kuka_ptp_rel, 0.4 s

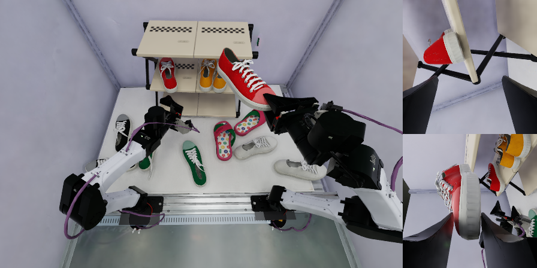R joints 57 50 87 -46 47 92, 204 -170 481, 98 18 -10, -9 -10 -99, 38. L joints -28 71 48 5 -9 96, 389 170 250, 90 -30 -31, -24 25 -94, 87. Camera -113 16 849, 50 1 -86, -1 -100 -1

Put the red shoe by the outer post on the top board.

R: PTP_REL {A1 0.54, A2 3.65, A3 3.30, A4 0.19, A5 3.20, A6 0.64}
R: GRIP(0.0)
L: PTP_REL {A1 1.16, A2 4.18, A3 0.14, A4 5.41, A5 0.66, A6 2.34}
L: GRIP(88.0)
